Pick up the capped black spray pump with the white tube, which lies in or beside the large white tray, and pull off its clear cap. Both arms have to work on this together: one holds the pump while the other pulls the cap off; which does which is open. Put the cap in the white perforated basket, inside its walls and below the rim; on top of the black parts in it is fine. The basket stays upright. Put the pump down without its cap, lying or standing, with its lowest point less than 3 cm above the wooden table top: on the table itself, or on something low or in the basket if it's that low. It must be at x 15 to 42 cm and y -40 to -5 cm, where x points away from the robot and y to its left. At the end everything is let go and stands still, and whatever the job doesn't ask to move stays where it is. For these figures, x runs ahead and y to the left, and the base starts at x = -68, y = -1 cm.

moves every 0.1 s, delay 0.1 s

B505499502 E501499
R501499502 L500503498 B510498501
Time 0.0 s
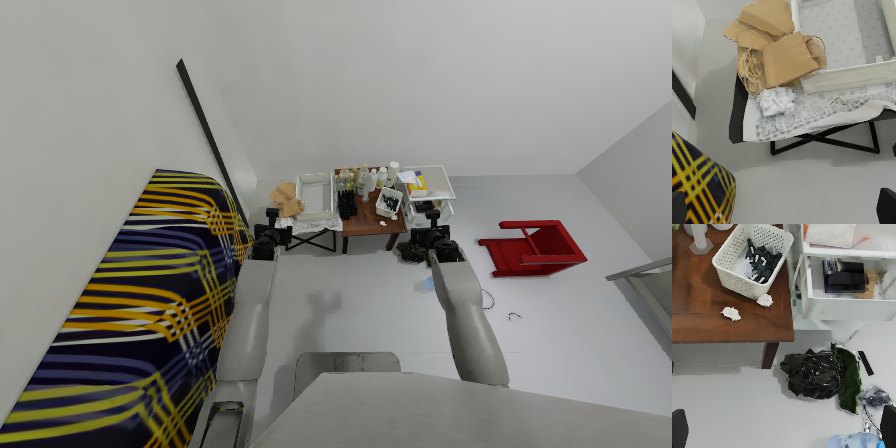C557 R590682361509563577599485500089e581650211 L441682363493563577599514498089e449650213 E500558

R501499502 L499503498 B514498500
L500502499 B518497500
L500502499 B519496500
B520496500
B520496500
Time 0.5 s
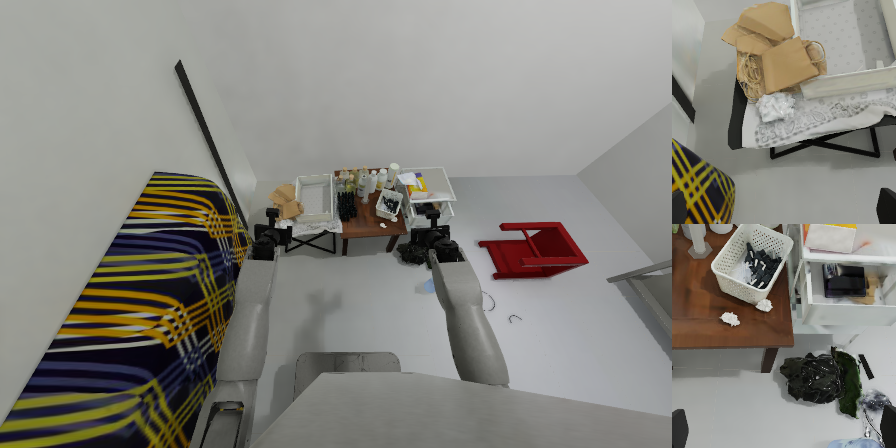C557 R589683364509563577599485500089e580651214 L440683366492563577599514499089e449651215 E500558

B520496500
B520495500
B520495500
B520495500
B520496500
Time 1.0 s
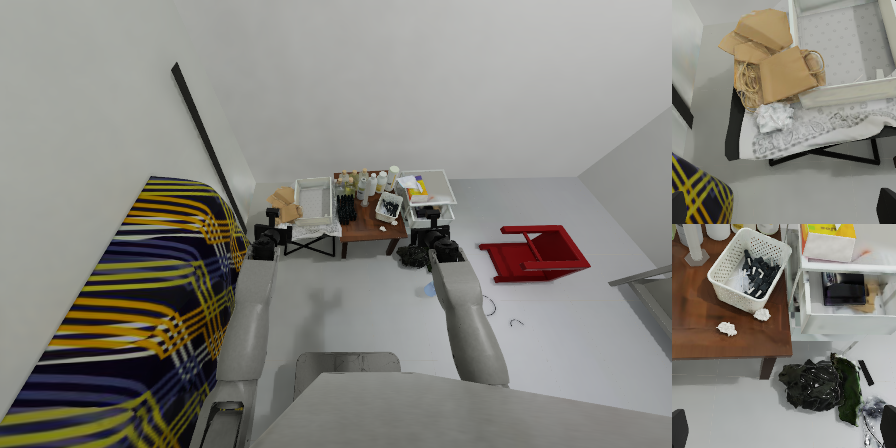C557 R585682365508563577599485502089e579650214 L436682364491563577599514500089e447650214 E500558

B520496500
B520496500
B520495500
B520495500
B520495501
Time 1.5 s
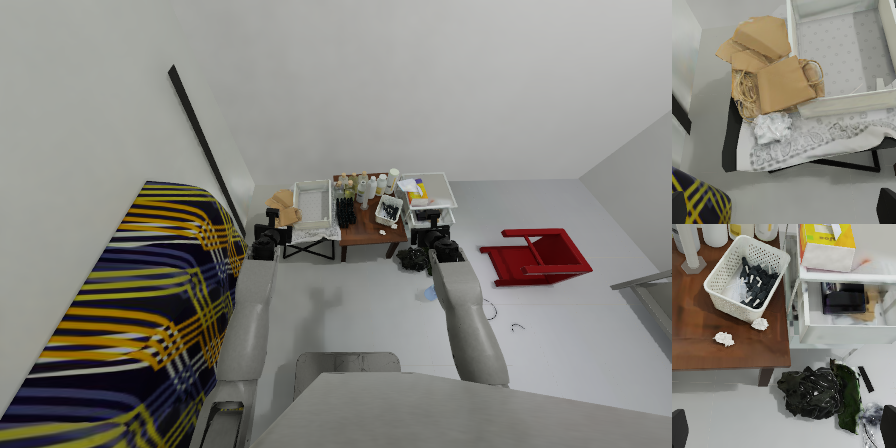C558 R591682362509563577599485501089e584650211 L443682362492563577599514499089e452650211 E500558

B520496500
B520496500
B520496500
B520496500
B520495500
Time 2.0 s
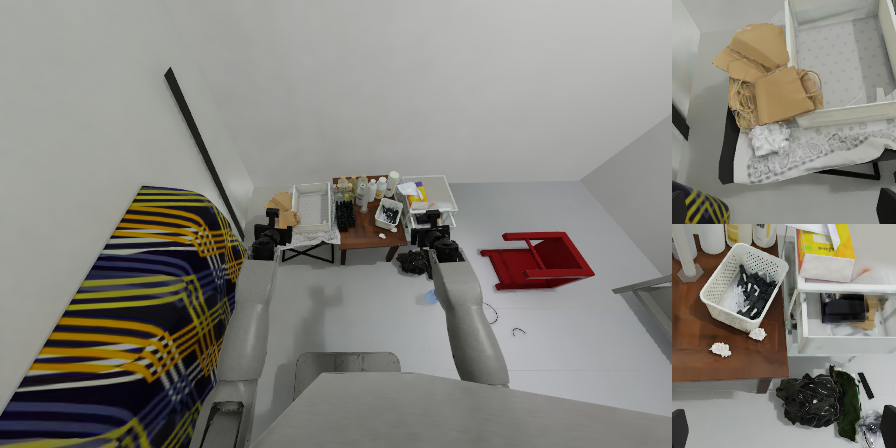C558 R590684360509563577599485501089e582652209 L441684360492563577599514499089e451652210 E500558

B520495500
B520495500
B520496500
B520496500
B520496500
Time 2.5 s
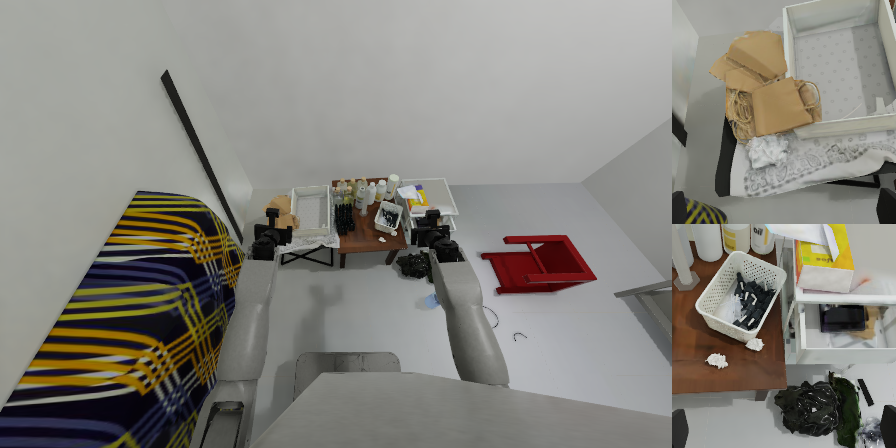C558 R590682361509563577599485500089e581650210 L441682362492563577599514498089e450650212 E500558

B520496500
B520495500
B520495500
B520495500
B520495500
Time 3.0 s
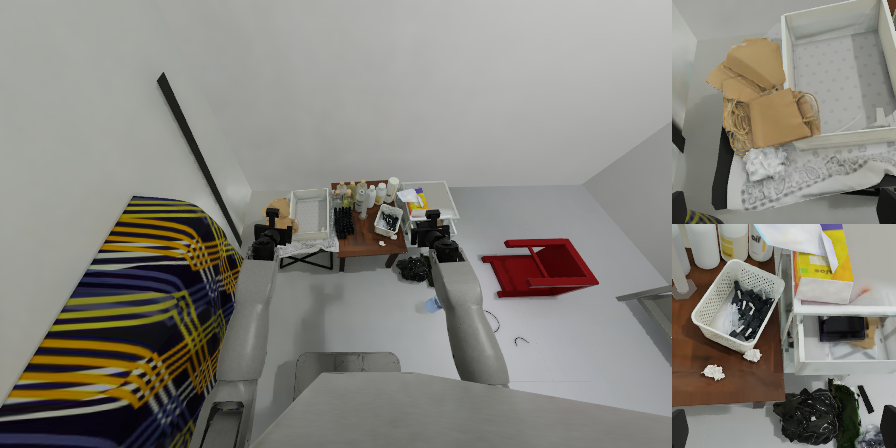C557 R590680363510563577599485500089e581648213 L442680366493563577599514498089e449648215 E500558

B520496500
B520496500
B520496500
B520496500
B520495500
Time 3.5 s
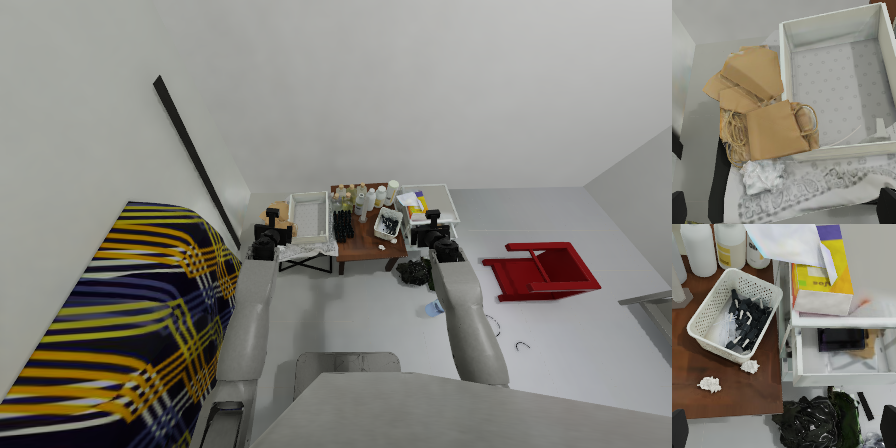C558 R592683364508563577599485501089e584651213 L443683364492563577599514499089e453651213 E500558

B520495500
B520495500
B520496500
B520496500
B520496500
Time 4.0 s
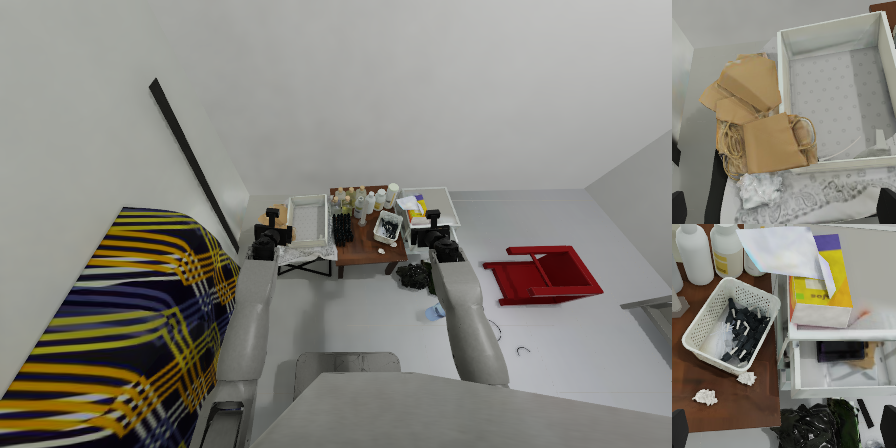C557 R590681362509563577599485501089e582649211 L441681363492563577599514499089e451649212 E500558

B520496500
B520495501
B520495500
B520495500
B520496500
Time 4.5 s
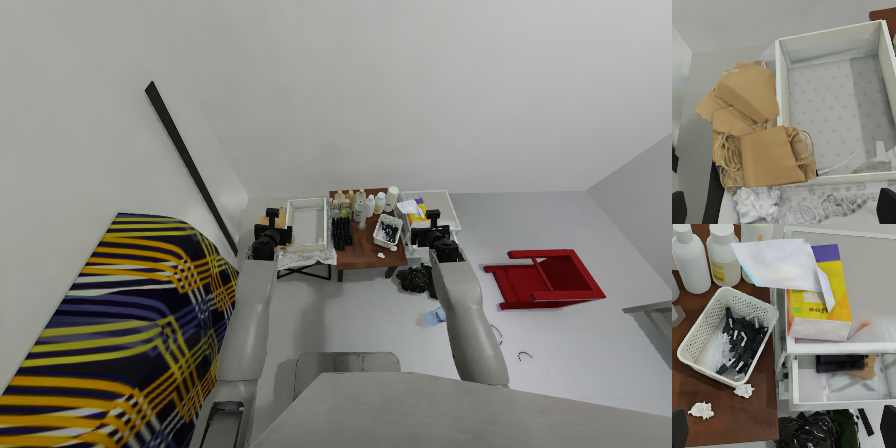C558 R590683358509563577599485500089e581651207 L442683360493563577599514498089e450651209 E500558

B520496500
B520496500
B520496500
B520495500
B520495500
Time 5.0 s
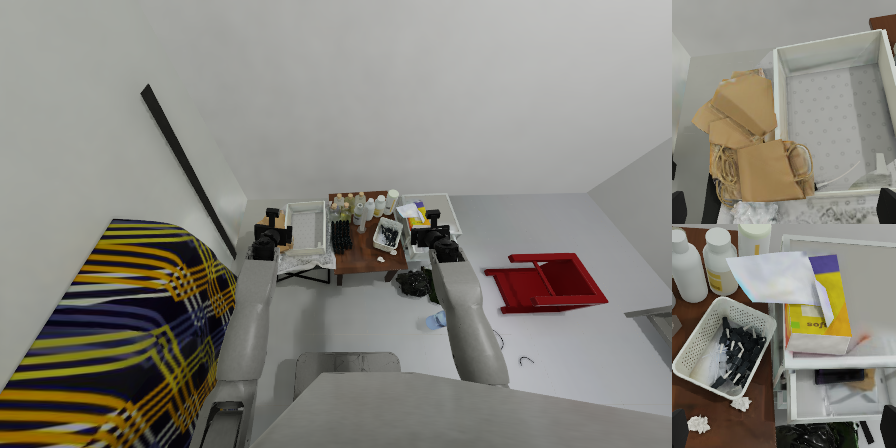C558 R590681357510563577599485500089e580649206 L441681360493563577599514498089e449649209 E500558

B520495500
B520495500
B519496500
B519496500
B519496500
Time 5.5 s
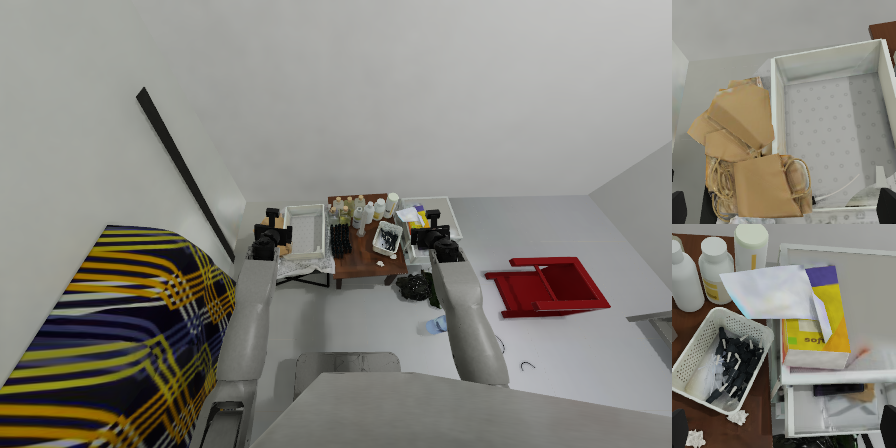C558 R591684363509563577599485501089e583652213 L442684364492563577599514499089e452652214 E500558

B520496500
B520495500
B520495500
B520495500
B520496500
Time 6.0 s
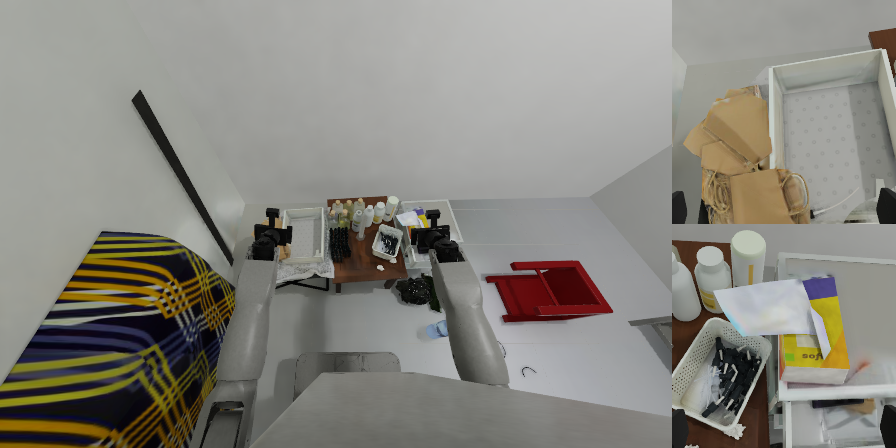C558 R589684361510563577599485500089e579652210 L440684363493563577599514498089e448652212 E500558

B520496500
B520496500
B520496500
B520495500
B520495500
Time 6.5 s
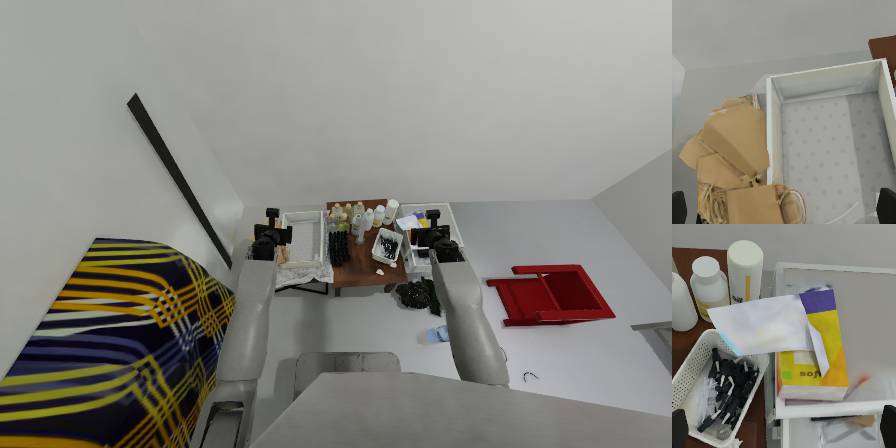C558 R590683363509563577599485501089e581651212 L441683364492563577599514499089e450651213 E500558

B520495500
B520496501
B520496500
B520496500
B520496500
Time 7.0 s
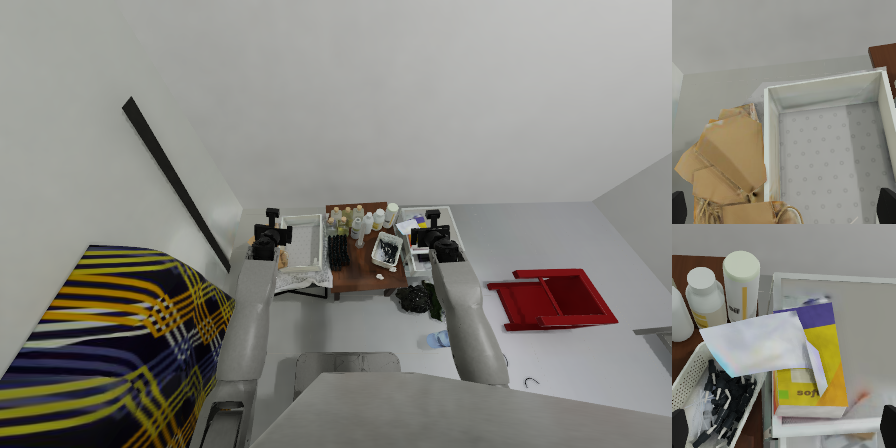C558 R592684361509563577599485500089e582652211 L443684364493563577599514498089e451652213 E500558

B520495500
B520495500
B520495500
B520495500
B520496500
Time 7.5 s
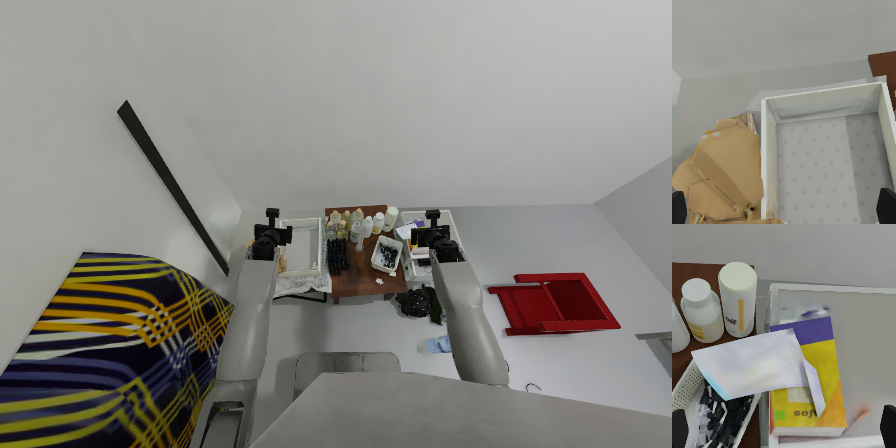C557 R590683363508563577599485502089e583652212 L441683363491563577599514500089e452651212 E500558

B520496500
B520496500
B520496500
B520495500
B520495500
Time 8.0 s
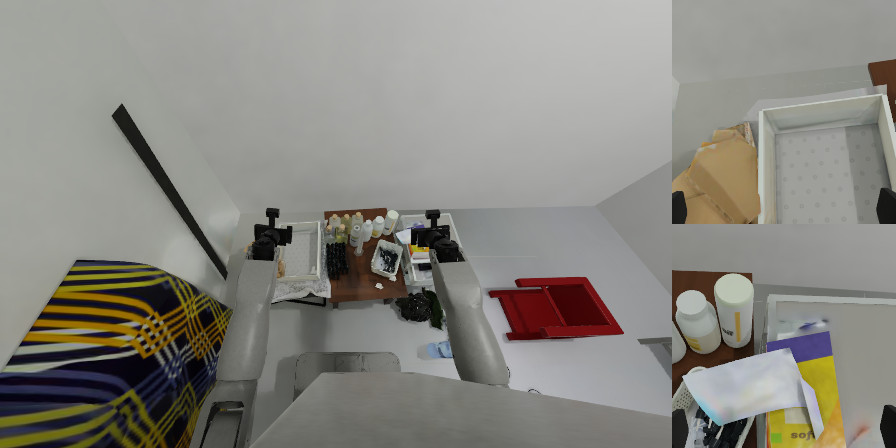C558 R590684362509563577599485501089e582652211 L442684363492563577599514499089e451652212 E500558

B520495500
B520496500
B520496500
B520496500
B520496500
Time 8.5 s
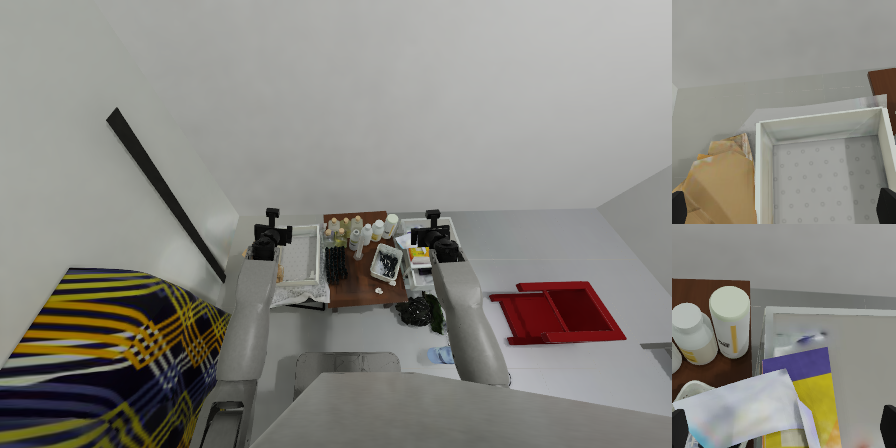C557 R587682361509563577599485500089e579650210 L439682363492563577599514499089e448650212 E500558

B520495500
B520495500
B520495500
B520495500
B520496500
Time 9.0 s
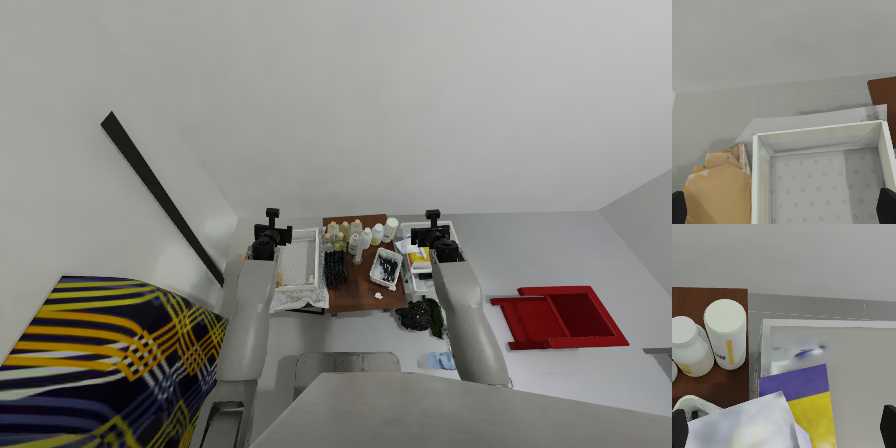C558 R588686358509563577599485500089e579654208 L439686360492563577599514499089e448654209 E500558

B520496500
B520496500
B520496500
B520495500
B520495500
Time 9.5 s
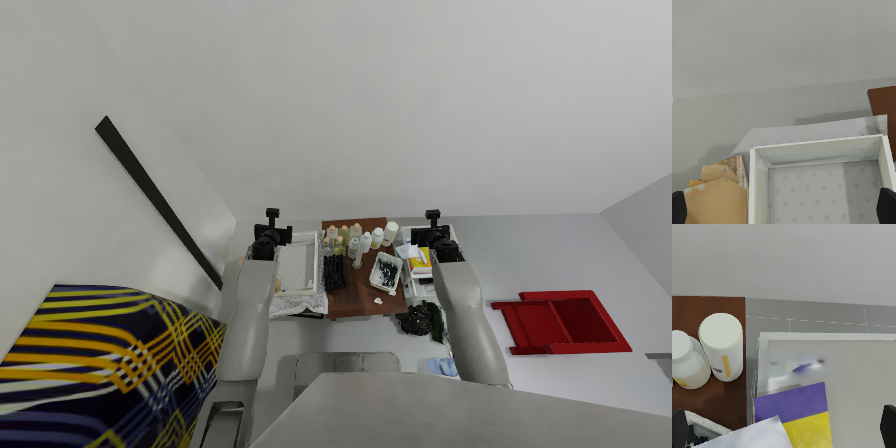C558 R589682359509563577599485500089e580650209 L440682362493563577599514498089e449650211 E500558

B520495500
B515496500
B510498500
B505498500
hold
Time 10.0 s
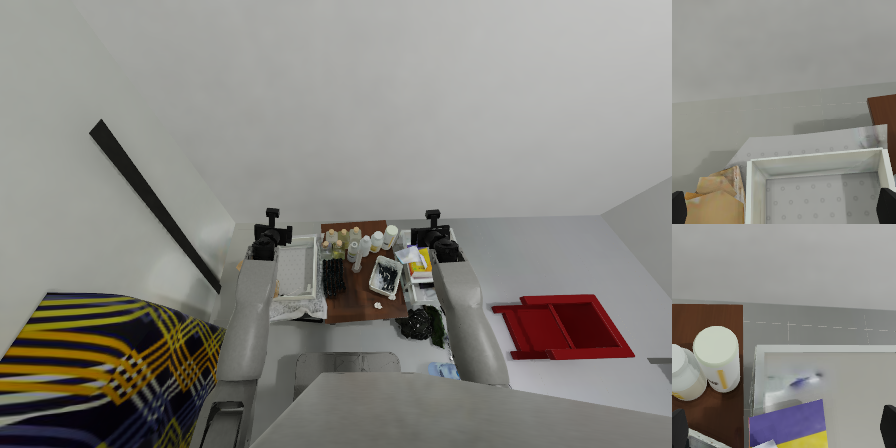C557 R585685363509563577599485500089e576653212 L437685365493563577599514498089e443653214 E500558

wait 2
L500508495495505502493
L500517491490510504493
L496521489487513507490
L490519490487512508494
L490516492488512507492
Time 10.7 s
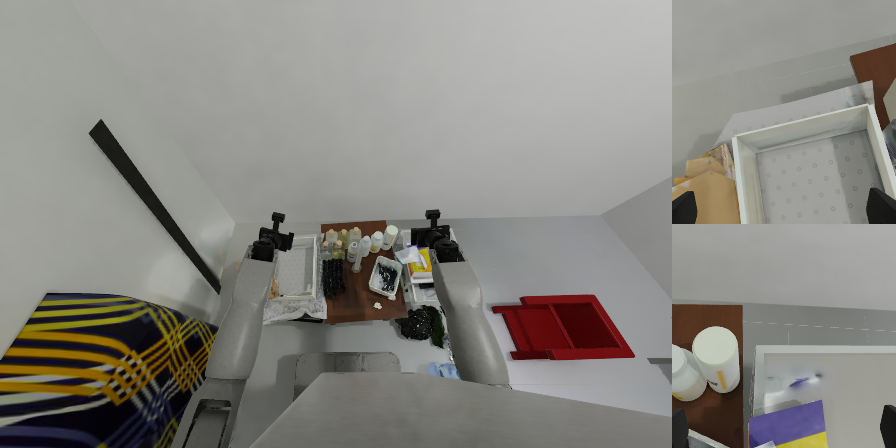C557 R585685362509563577599485500089e576653212 L438694360501575566596517479076e433651215 E500558

L492516492489512507495
L494518491488512507491
L493519491488512507494
L492517493488512506492
L490515494488511507495
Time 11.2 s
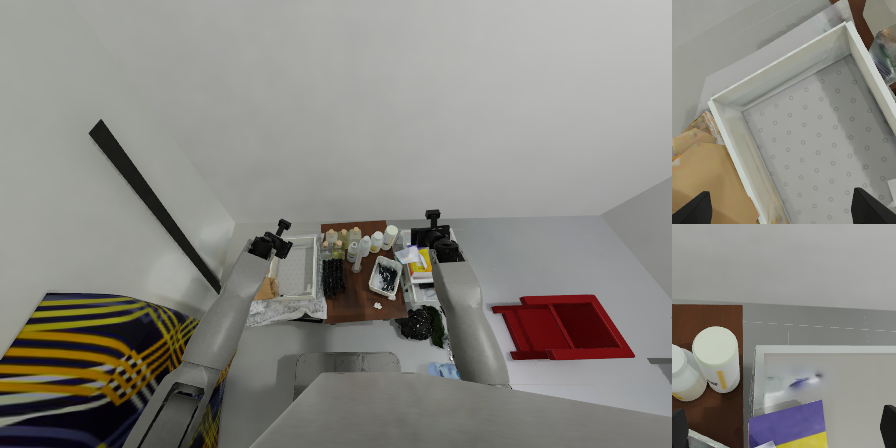C557 R585685362509563577599485500089e576653212 L439704354507588547587518454064e416645222 E500558

L490515494489511507491
L492515494489512507494
L492516494488512506492
L491515495488511507495
L490513497489511507491
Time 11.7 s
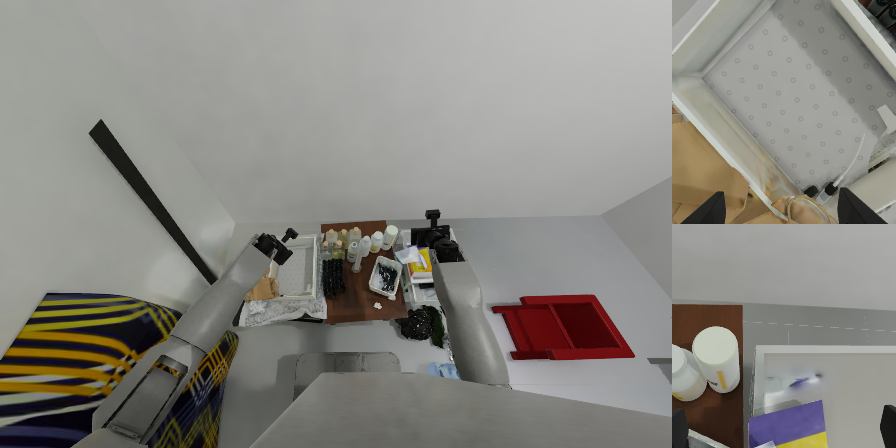C557 R585685362509563577599485500089e576653212 L439715347506597524572513432050e404637233 E500558

L491513497490511506494
L492514497489512506491
L493515496489512506494
L494514498489512506492e504493526
L495513499490512506495e508496525
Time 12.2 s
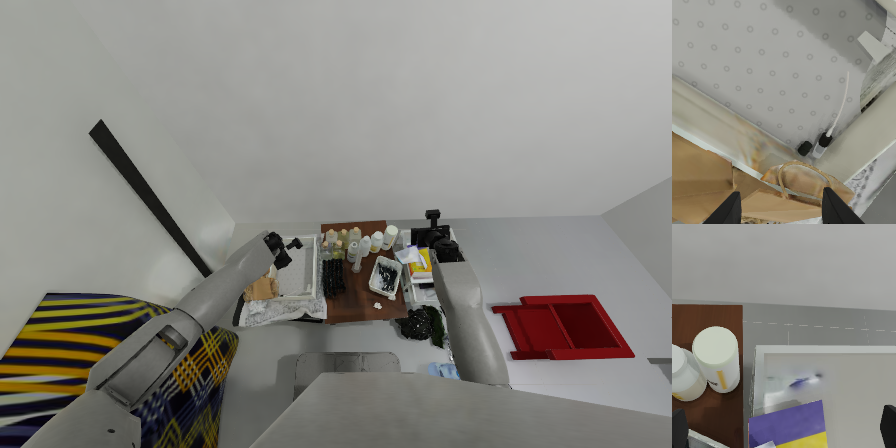C557 R585685362509563577599485500089e576653212 L437725341498600501554502416036e401631246 E500558

L497515498490511506491
L503517494488512504494
L504517495488512504492
L501515497489512505495
L500515498489512505491
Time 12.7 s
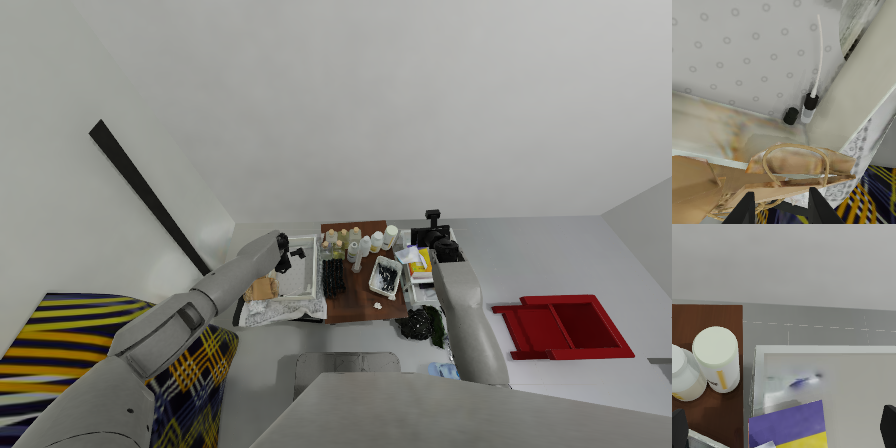C557 R585685362509563577599485500089e576653212 L435735336487597482536488408022e407630258 E500558

L501516498489512505494
L502519496490512505492
L504521495490511504495
L505526492494506502500
L504531491
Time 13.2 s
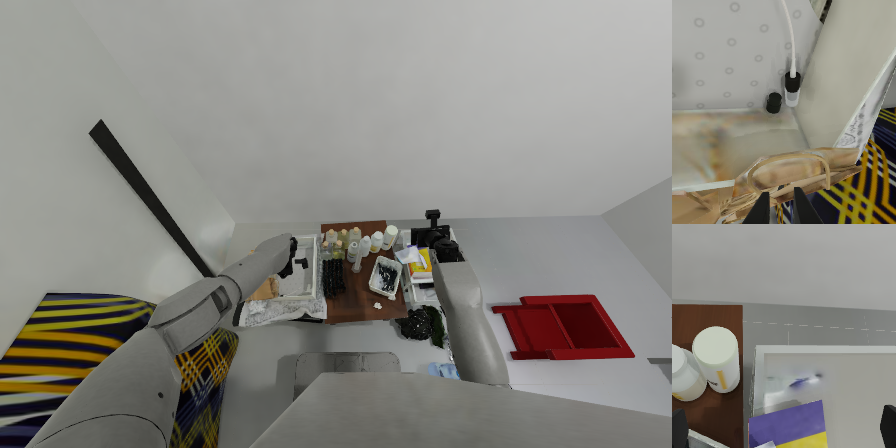C557 R585685362509563577599485500089e576653212 L435746332475591468521473406011e419631266 E500558

L503531489
L501523488
L502520489
L502518493
L501517493
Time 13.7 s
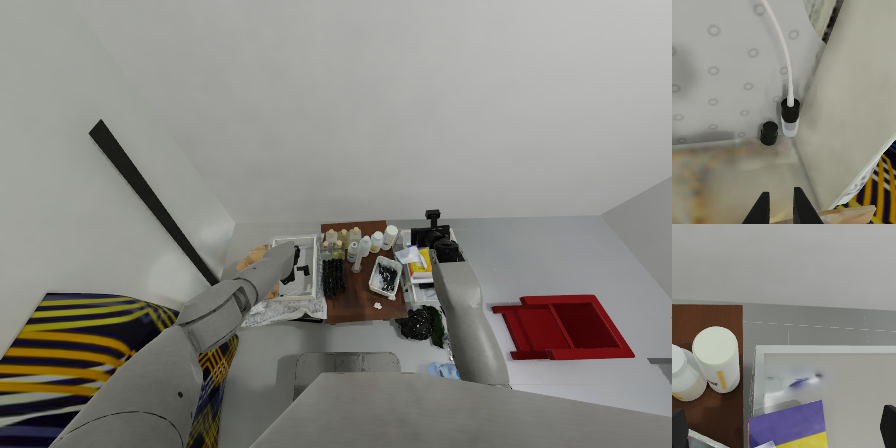C557 R585685362509563577599485500089e576653212 L433757328474591469520474406011e429634267 E500558

L505514495
L506512495
L504510495
L503508496
L502508496
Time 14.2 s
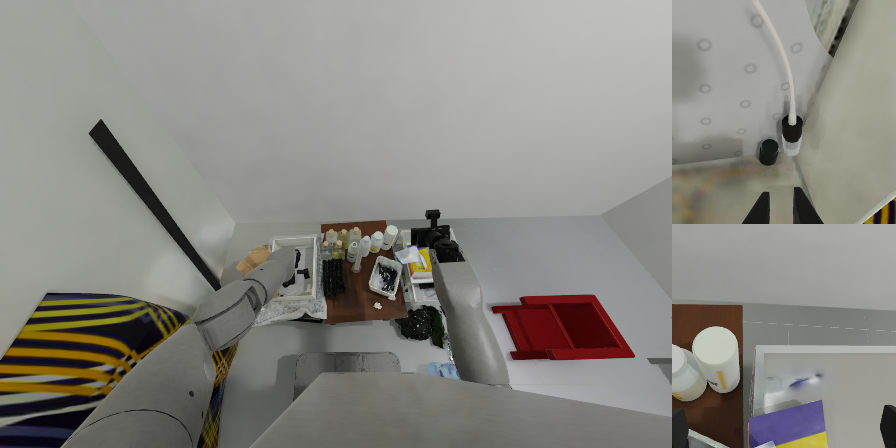C557 R585685362509563577599485500089e576653212 L434762327474591469520473406011e436636268 E500558

L502509496
L503508496
L504505498
L504502500
L503501500
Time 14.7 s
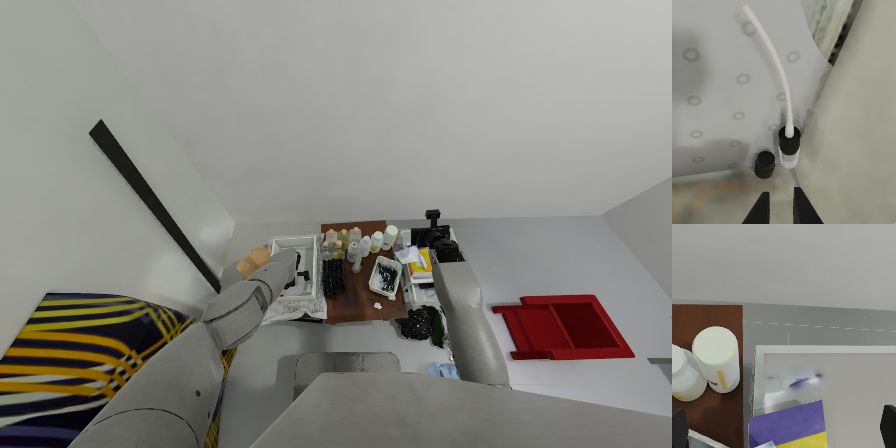C557 R585685362509563577599485500089e576653212 L434765326474591468520473406011e440636268 E500558

hold
hold
L500507498
L499515494500500501500
L502511494
L509510495499500501500
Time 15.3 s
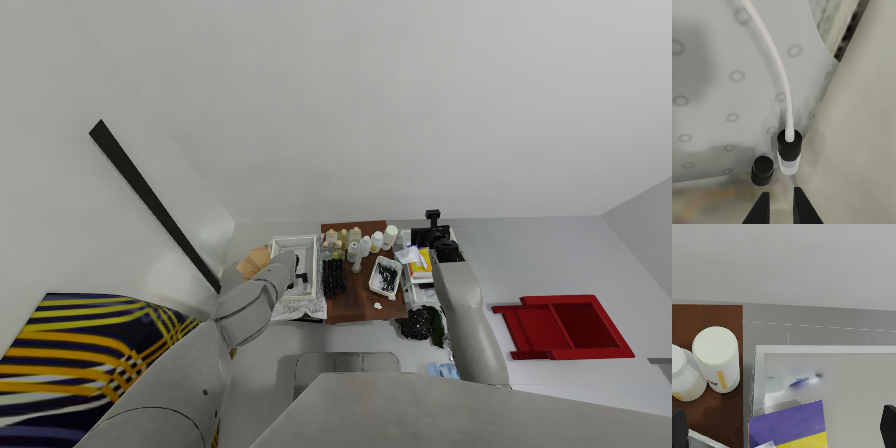C557 R585685362509563577599485500089e576654212 L432769322472590467522473406011e445637269 E500558

L507510499e510508502
L500512498500500501500e506510501
R500503500 L498509497
L497508498500500501504
L497509497e521504506
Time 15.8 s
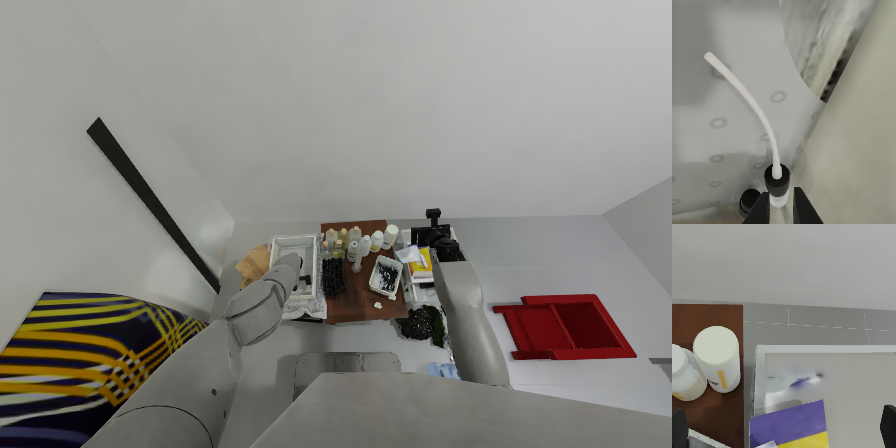C557 R590684361509563577599485500089e581654210 L439770320473591468521473406012e456637268 E500558

L499509496499500502500e515506503
L507509499
R500502500 L504509500
R500502500 L500507500
L500505500
